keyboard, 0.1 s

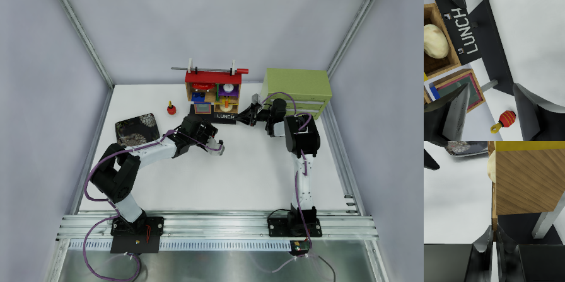R 104 871 652, -99 -1 12, 12 -3 99, 6. L -34 835 562, 56 61 56, -35 78 -52, 58. Camera 951, -1 86 51, 100 1 0

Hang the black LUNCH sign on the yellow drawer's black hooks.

R> w2 x6 L> x1
